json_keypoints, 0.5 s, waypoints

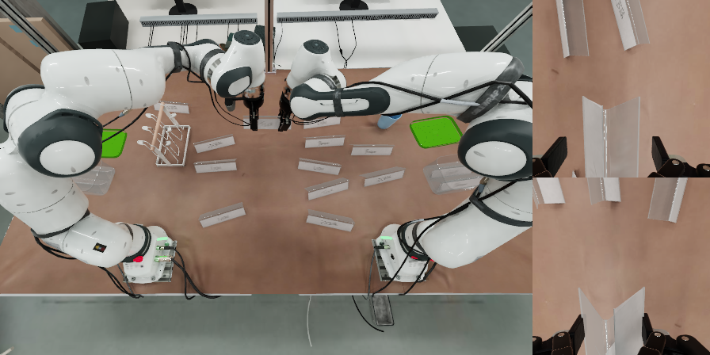R 468 -34 199, 0 21 -98, -100 2 1, 61. L 469 71 216, -1 1 -100, 100 -1 -1, 89. Camera -53 22 936, 35 1 -94, -1 -100 -1
{"right": {"points": [468.1, -58.8, 316.6, 508.4, -34.8, 198.9, 427.4, -33.4, 199.3]}, "left": {"points": [470.2, 70.7, 335.6, 523.0, 70.9, 214.8, 414.2, 71.9, 216.3]}}

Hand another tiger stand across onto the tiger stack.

{"right": {"points": [468.5, -133.1, 316.6, 489.3, -108.8, 199.1, 447.6, -108.0, 199.3]}, "left": {"points": [445.7, 115.6, 378.5, 499.4, 108.5, 258.4, 391.7, 123.8, 258.6]}}
